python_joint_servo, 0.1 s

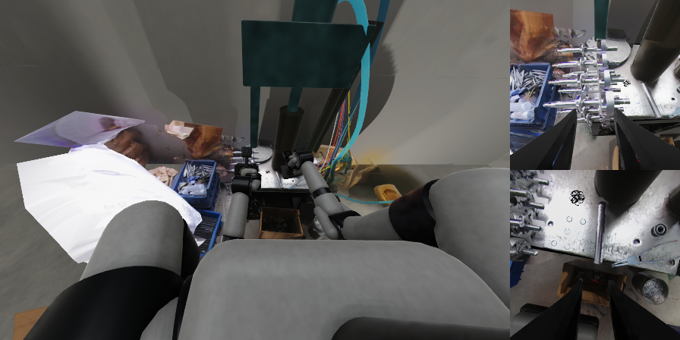R joints -11 2 -9 -88 3 70 -4, 600 -134 159, 43 9 -90, 21 -98 0, 29. L joints 22 -3 -20 -129 -10 52 12, 551 83 266, 86 0 -50, 0 -100 -1, 41. Torso joints 480. Base. Camera 64 59 756, 69 -2 -72, 0 -100 3
right.servo_j([-0.184, 0.037, -0.161, -1.539, 0.049, 1.226, -0.071])
right.gripper.move(0.029)
left.servo_j([0.386, -0.051, -0.346, -2.257, -0.174, 0.905, 0.203])
left.gripper.move(0.041)
torso.move(0.480)
base.move(0.000, 0.000, 0.000)

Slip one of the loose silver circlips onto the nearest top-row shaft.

right.gripper.move(0.030)
left.gripper.move(0.042)
base.move(0.007, 0.002, 0.000)
